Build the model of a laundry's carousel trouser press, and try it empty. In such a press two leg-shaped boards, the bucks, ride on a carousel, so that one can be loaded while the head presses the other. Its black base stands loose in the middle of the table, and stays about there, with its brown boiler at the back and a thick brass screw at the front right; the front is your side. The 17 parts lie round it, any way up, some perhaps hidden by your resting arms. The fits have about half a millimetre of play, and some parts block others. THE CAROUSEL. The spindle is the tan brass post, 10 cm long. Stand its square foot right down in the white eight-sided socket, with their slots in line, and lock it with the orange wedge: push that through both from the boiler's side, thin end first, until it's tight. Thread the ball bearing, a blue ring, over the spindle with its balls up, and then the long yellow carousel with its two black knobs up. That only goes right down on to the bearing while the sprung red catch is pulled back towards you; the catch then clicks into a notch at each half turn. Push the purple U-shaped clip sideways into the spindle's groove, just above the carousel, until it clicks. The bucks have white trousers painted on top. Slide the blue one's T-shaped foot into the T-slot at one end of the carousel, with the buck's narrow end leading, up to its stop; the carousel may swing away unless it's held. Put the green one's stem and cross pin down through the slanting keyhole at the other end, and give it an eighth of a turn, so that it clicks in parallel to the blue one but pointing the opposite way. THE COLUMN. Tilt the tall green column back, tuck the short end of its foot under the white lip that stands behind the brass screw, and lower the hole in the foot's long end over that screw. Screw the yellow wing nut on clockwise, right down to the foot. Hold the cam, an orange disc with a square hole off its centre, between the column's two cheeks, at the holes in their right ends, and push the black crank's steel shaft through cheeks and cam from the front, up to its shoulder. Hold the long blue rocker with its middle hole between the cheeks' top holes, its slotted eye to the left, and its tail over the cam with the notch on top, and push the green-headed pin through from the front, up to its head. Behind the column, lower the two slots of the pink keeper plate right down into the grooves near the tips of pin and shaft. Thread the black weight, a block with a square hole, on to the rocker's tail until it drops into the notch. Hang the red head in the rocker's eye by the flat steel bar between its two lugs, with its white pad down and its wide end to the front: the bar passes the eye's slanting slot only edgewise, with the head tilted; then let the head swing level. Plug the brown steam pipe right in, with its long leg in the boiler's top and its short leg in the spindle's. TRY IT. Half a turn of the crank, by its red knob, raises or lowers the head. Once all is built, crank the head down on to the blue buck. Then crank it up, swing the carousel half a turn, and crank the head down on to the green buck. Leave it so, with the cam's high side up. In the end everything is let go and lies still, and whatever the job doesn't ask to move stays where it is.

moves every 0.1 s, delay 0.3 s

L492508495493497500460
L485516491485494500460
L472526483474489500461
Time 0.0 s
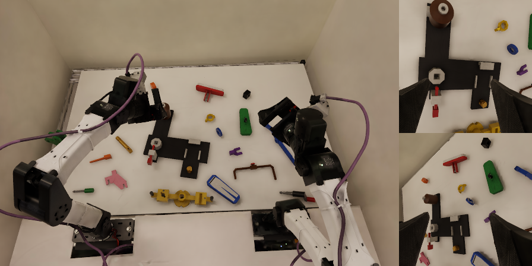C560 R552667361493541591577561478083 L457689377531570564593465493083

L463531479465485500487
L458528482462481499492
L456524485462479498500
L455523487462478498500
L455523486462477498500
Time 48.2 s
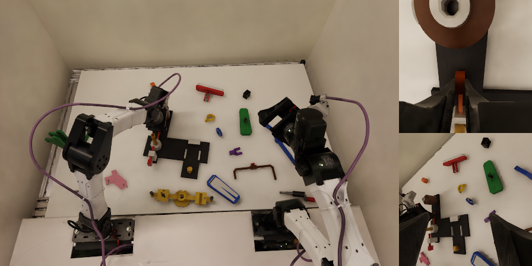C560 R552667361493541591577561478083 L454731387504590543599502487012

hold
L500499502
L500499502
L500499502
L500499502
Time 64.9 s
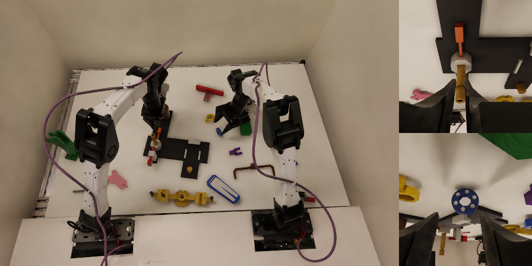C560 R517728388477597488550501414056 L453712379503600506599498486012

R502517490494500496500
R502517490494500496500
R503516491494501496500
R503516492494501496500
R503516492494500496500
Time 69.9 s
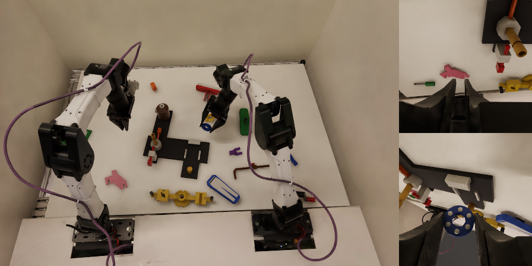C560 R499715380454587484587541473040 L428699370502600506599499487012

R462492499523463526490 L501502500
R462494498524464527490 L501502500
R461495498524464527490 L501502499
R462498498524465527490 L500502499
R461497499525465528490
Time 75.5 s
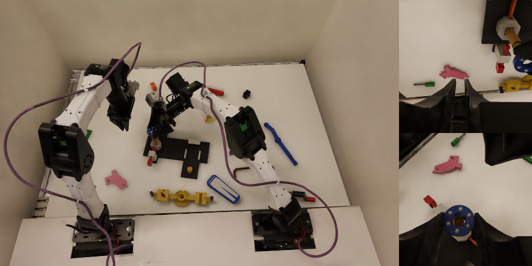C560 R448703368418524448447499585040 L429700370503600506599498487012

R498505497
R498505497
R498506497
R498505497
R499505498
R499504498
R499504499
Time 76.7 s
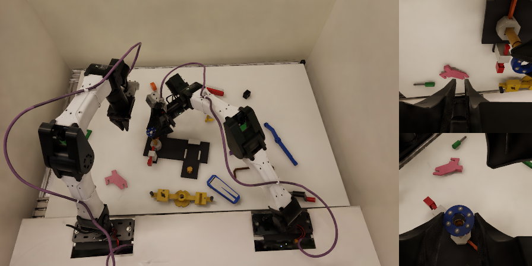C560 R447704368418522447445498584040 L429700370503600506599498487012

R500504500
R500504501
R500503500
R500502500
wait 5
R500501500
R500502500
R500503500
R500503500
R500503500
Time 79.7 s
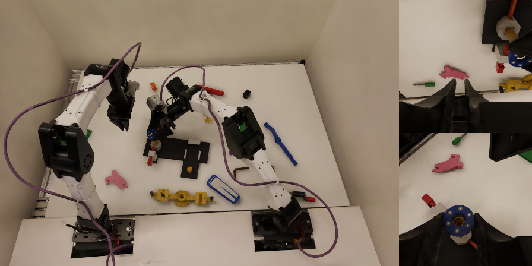C560 R447708367418522447445498584040 L429700370503600506599498487012

R501508502499501497490
R501508502499501497490
R501507502500501497490
R501506502
R501505502
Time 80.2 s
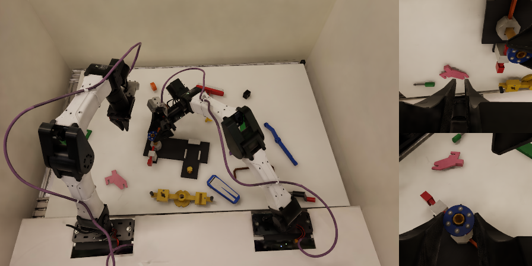C560 R448710367418522447445499584040 L429700370503600506599498487012

R501504501
R500502501
hold
hold
R500498501
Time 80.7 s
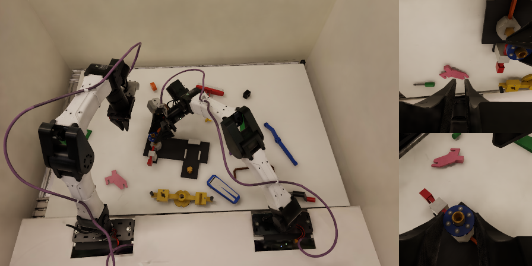C560 R448712367418524448446500584040 L429700370503600506599498487012

R500498501
R500498501
R500497501
R500498501
R500498501
R500498501
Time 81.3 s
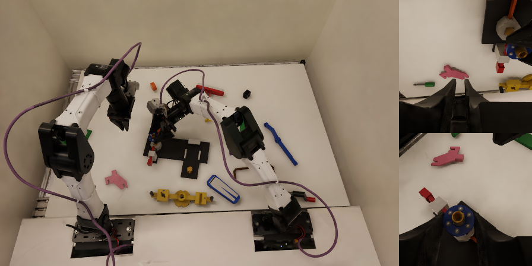C560 R448712367418525448446501584040 L429700370503600506599498487012

R500498501
hold
hold
hold
R500501502500500502490
R500503504499500504490
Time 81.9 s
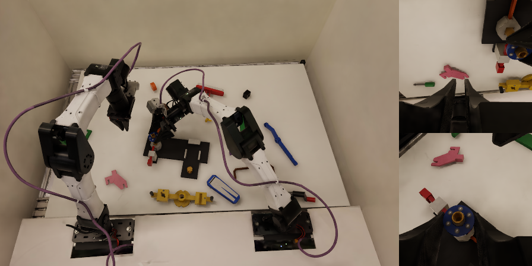C560 R448712367418525448446501584040 L429700370503600506599498487012

R500507503500500505490
R499510501501500505490
R499515498500499503490
R499514496501498501490
R499512497500498500490
R499514497499498499490
R501513501498500500490
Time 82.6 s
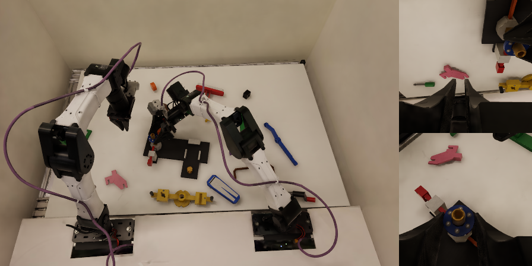C560 R447714368418524448446498584040 L429700370503600506599498487012

R502511503498501502490
R502510503500502503490
R501512500501501504490
R499512498502499503490
R498508497502498501490
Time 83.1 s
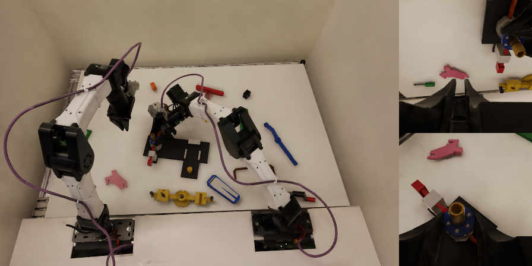C560 R447719368418524447446500584040 L429700370503600506599498487012

R500510497501499499490
R502513499
R503515501500501498490
R504516501500501497490
R504519501499501496490
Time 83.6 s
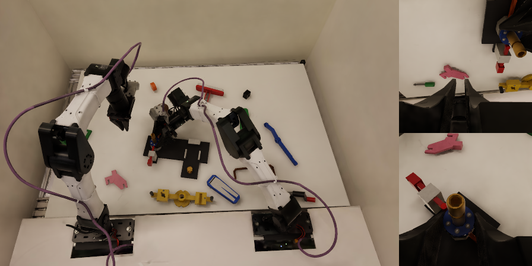C560 R448723368418523447446499584040 L429700370503600506599498487012

R504522501499502496490
R505525500499502495490
R505526500499502495490
R505526500499502495490
R505526500499502495490
R504526500499502495490
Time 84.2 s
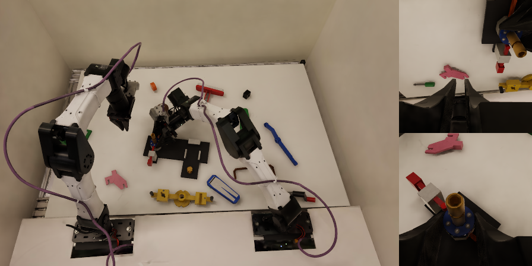C560 R448723368418523447445499584040 L429700370503600506599498487012

R504526500499502495490
R504526500499502495490
R504526499500502494490
R505525500500502494490
R505525500500502494490
R505525500500503494490
R505525499500502494490
R505525500500502493490
R505525501501503492490
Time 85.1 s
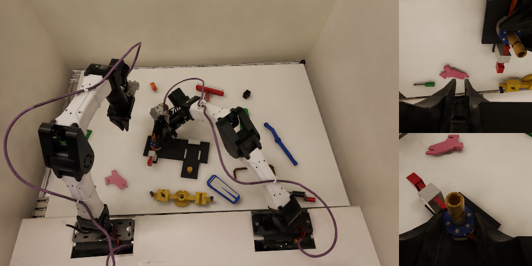C560 R448723368418521446445499584040 L429700370503600506599498487012

R505525501501503492490
R501514499502502494490
R498504498503501497490
R499509498503501495490
R501513498503502494490
R501516498503502493490
R502519498503502492490
R503522498503502492490
R503525498503502491490
R504527498503502490490
R504527498503502490490
R504527498503502490490
R503527498504502490490
R503527498504502491490
R503527498504502491490
R504527498504502490490
R504527498503502490490
R504527498503502490490
R504527499504502490490
R503527498504502490490
R503520499504503491490
R502513500503503492490
R503521499504503490490
R505526497504503488490
R505531497504503487490
R506534496504503486490
R507537496505503485490
R507538496505503485490
R507537498504504485490
R508537499503505485490
R508537499504505486490
R508537498504505487490
R508538497506503486490
R507538495506501484490
R507538496505501483490
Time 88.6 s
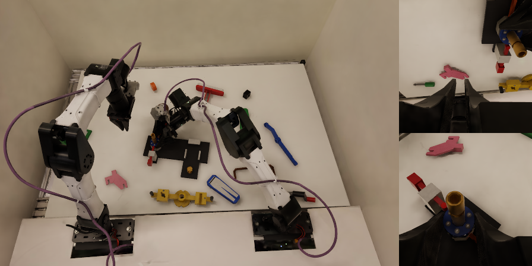C560 R448723368418520447445498584040 L429700370503600506599498487012

R507538497504501482490
R508538497502503485490
R509538499502504487490
R509537499502504488490
R509538498502504487490
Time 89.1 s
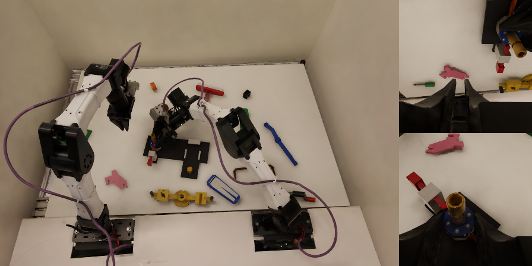C560 R448723368419523446445499583040 L429700370503600506599498487012

R509538498502504487490
R509538498502504487490
R509538498503503487490
R509537498503503487490
R509537498502503487490
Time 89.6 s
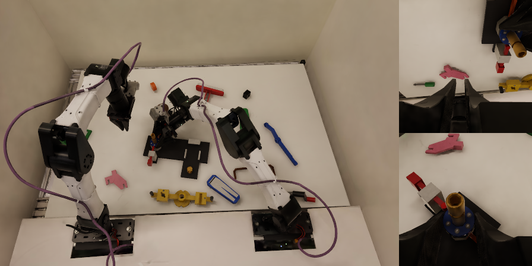C560 R448723368418523447445499584040 L429700370503600506599498487012

R509538498502503487490
R507533499500505488490
R506528500498506490490
R507534498499505488490
R508538497501504487490
R508542496502503485490
R509545496503503485490
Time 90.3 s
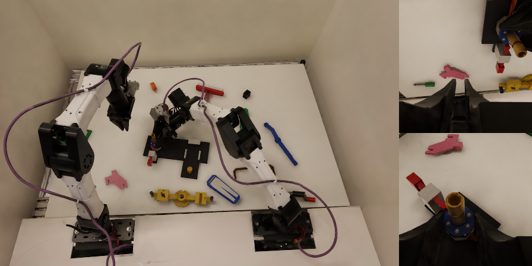C560 R448723368418521447446499584040 L429700370503600506599498487012

R509547495503502484490
R510547497501504484490
R510546499499507484490
R510546499501507486490
R510546498502507488490
R510547496505502486490
R509547495508498483490
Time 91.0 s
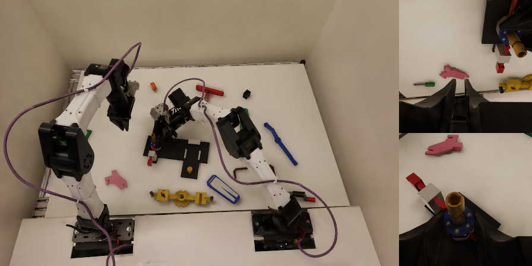C560 R448723368417521448446500584040 L429700370503600506599498487012

R509547496505498480490
R510547496503499478490
R511547497503502482490
R512547498503505485490
R511546498504506486490
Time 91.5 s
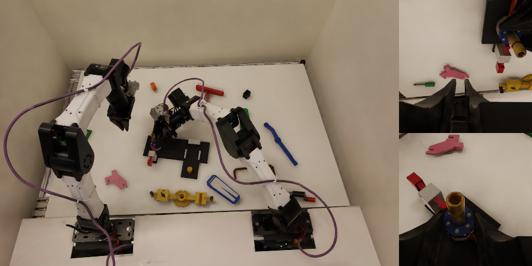C560 R448723368419522446444500583040 L429700370503600506599498487012

R511546498503505486490
R511547499502505485490
R511547499501505484490
R511547498501505484490
R511547498502504484490
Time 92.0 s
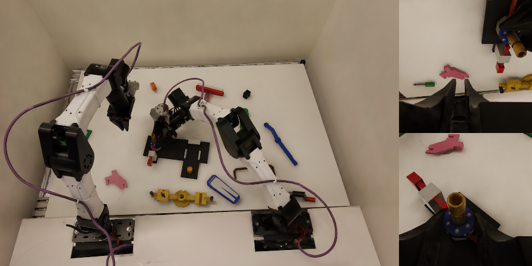C560 R448723368418522447445498583040 L429700370503600506599498487012

R511547498502504484490
R511547498502504484490
R508534499502503488490
R505521499501502492490
R502509499501502496490
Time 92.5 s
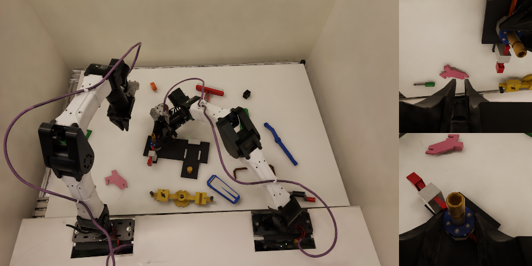C560 R448723368418522447445499584040 L429700370503600506599498487012

R500496500500501500490
R500494500
R500492500
R500490500
R500488500
R500486500
R500483500
R500481500
R500478500
R500476500
R500473500
R500471500
R500468501
R500466501
R500463501
R500461500
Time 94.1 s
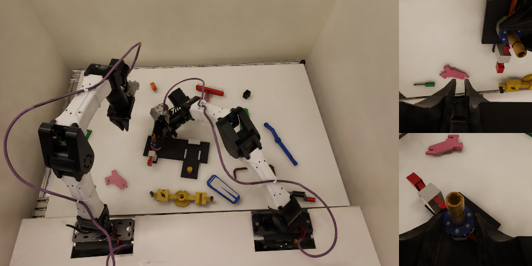C560 R448723368418522447445500584040 L429700370503600506599498487012

R499458500502500502490
R499456499502500503490
R499454499502500503490
R499451499502499504490
R499449499502499504490
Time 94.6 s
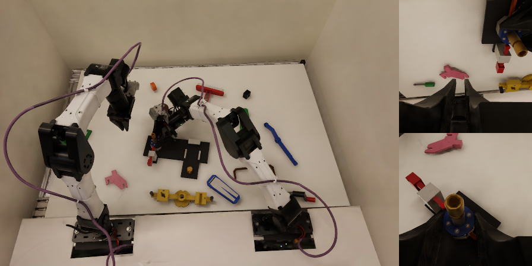C560 R448723368418525448446501584040 L429700370503600506599498487012

R499447499502499505490
R499448498502499505490
R499448499503499506490
R498446499503499506490
R498444499504499506490
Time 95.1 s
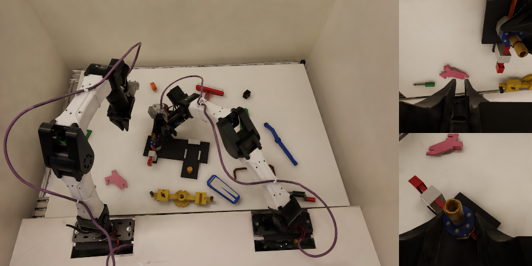C560 R448721368419525447446503584040 L429700370503600506599498487012

R498443499504499506490
R498442499504499507490
R498442499504499507490
R499444498504499507490
R499445499504499506490
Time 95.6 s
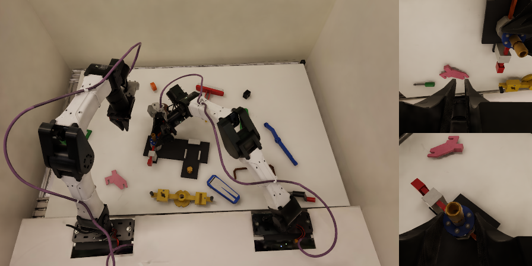C560 R448719368419526447446504584040 L429700370503600506599498487012

R499448499504499506490
R498449499504499507490
R498453498504499507490
R498454498504499507490
R498454498504499507490
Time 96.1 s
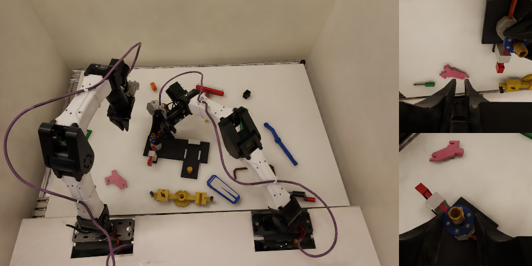C560 R448716368419526447446504584040 L429700370503600506599498487012

R499455499504499507490
R499457499504499506490
R499466498502499505490
R499478498501499504490
R500491498
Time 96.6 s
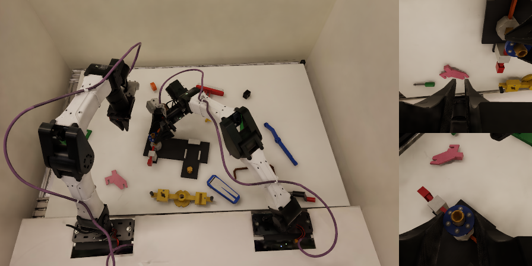C560 R448710368418525448446501584040 L429700370503600506599498487012

hold
R500505499
R500506499
R500506500
R500506500
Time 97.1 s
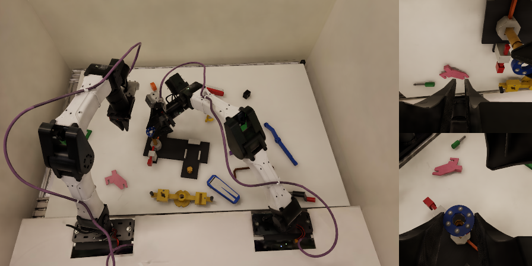C560 R447703368418523448446497584040 L429700370503600506599498487012

R500506500
R500506500
R500506500
R500506500
R500506500
R500506500
R500506500
R500506500
R500506500
R501506500
R501506500
R500505500
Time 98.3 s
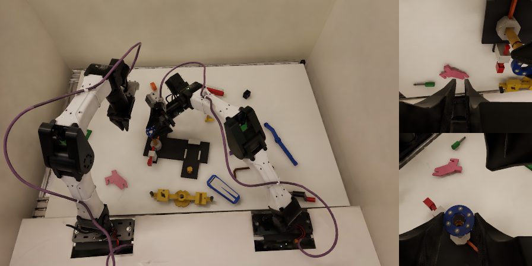C560 R447703368418523448446497584040 L429700370503600506599498487012

R500504499
R500502500
hold
hold
hold
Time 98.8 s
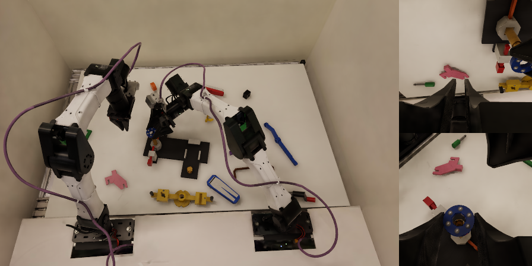C560 R447704367418523448446498584040 L429700370503600506599498487012

R500500501499499501490
R500501501
R500502501
R499498501
R499494502501499503490
R499495502501499503490
R499496502502499503490
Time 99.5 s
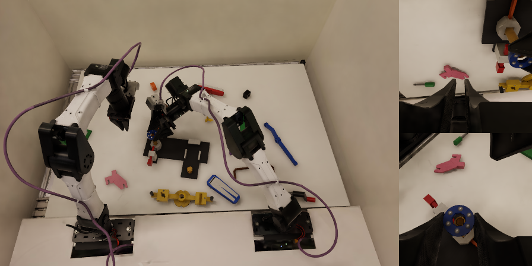C560 R448707367418522447446501584040 L429700370503600506599498487012

R499496502502500503490
R499496502502500503490
R499497502
R500495501
R500494501
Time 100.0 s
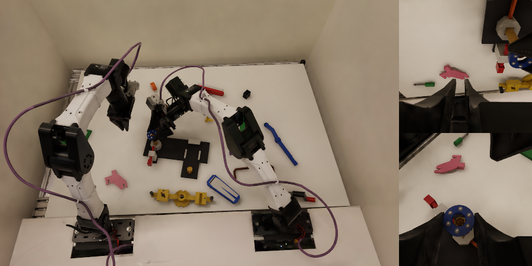C560 R447707367418522447445500584040 L429700370503600506599498487012

R501495501
R501495501
R501495501
R501495501
R501495501
R501495500
R501496501
R500496501
R500495501
R500495500
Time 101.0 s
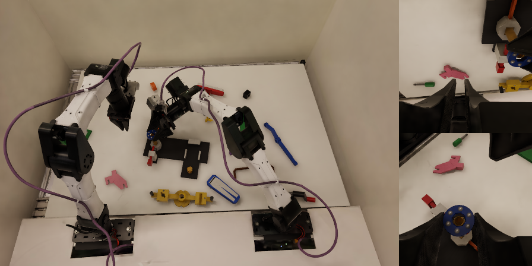C560 R447708367418521446445500584040 L429700370503600506599498487012

R500495500
R500495500
R500495500
R500495500
R500497500
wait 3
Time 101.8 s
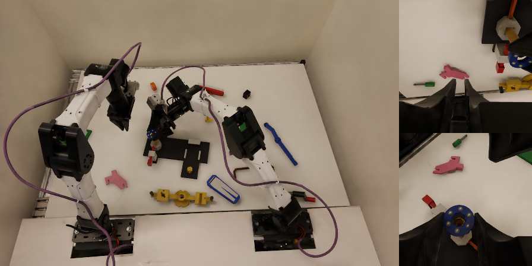C560 R447706368418521447445498584040 L429700370503600506599498487012

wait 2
R501502501
R501503501
R501504501
R501507501500500499490
R501510501
R501513501500501498490
R501516501
R502519502500501496490
R501516502500501497490
R501514503500501497490
R501514503500501497490
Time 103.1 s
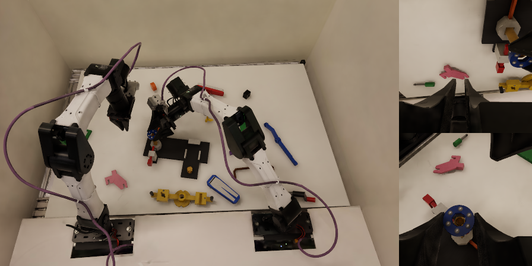C560 R448708367418521447445499584040 L429700370503600506599498487012

R501514503500501497490
R501514503500501497490
R501514503500501497490
R501514503500501497490
R500513502500501497490
R500513502499501497490
R500511501
R500507501
R500502501
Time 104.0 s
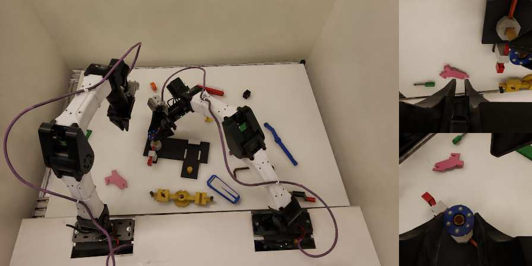C560 R448709368418522447446499584040 L428700370503600506599498487012

hold
hold
hold
hold
hold
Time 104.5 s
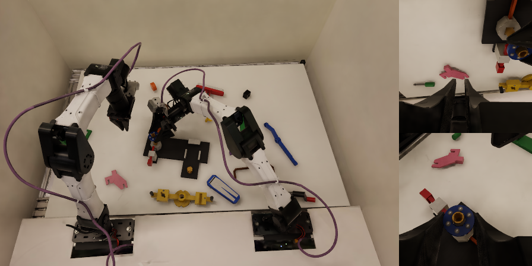C560 R448711368418523447446501584040 L428700370503600506599498487012

hold
R499500500500500501490
R498503500500500503490
R498506500501500503490
R498510500502500504490
R498512497502499503490
R497512496503497501490
R498512496502497500490
R498514496500498499490
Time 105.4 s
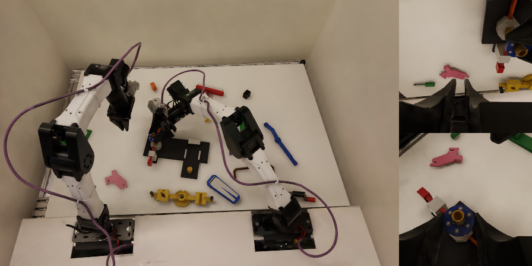C560 R448714368418522448446499584040 L428700370503600506599498487012

R499514498500500501490
R499511500500501503490
R499511500501501504490
R499509500502500504490
R498506498503499503490
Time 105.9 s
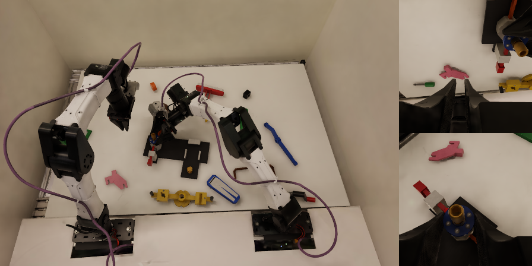C560 R448719368418523447446501584040 L428700370503600506599498487012

R497507497503497502490
R499512497502498500490
R500516498502499499490
R501515498501500499490
R501515498501501498490
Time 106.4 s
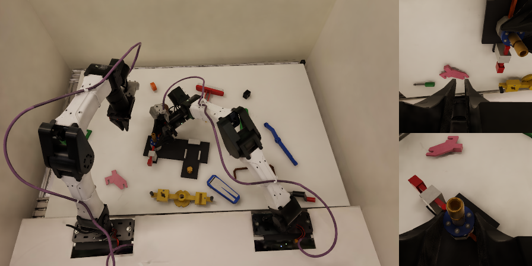C560 R448722368418523447445500584040 L428700370503600506599498487012

R502518499501501497490
R503521499500501497490
R503524499500502496490
R504525499500502495490
R504525499500502495490
R504525499500502495490
R504525499500502495490
R504525499500502495490
